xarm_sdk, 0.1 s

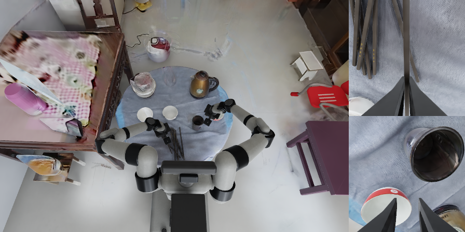R 472 -189 151, 12 15 -98, 46 87 19, 26. L 362 126 84, 3 -4 -100, -43 90 -5, 6. Camera -140 48 1279, 48 0 -88, 1 -100 0
right.set_servo_cartesian([471.8, -188.9, 150.6, 169.0, 1.9, 151.7])
right.set_gripper_position(248)
left.set_servo_cartesian([362.1, 125.6, 83.6, -177.4, 0.7, -154.8])
left.set_gripper_position(52)

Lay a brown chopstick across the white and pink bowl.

right.set_servo_cartesian([467.1, -176.1, 150.7, 170.1, 2.0, 153.5])
right.set_gripper_position(255)
left.set_servo_cartesian([375.2, 135.1, 90.0, -177.1, 1.1, -151.9])
left.set_gripper_position(0)
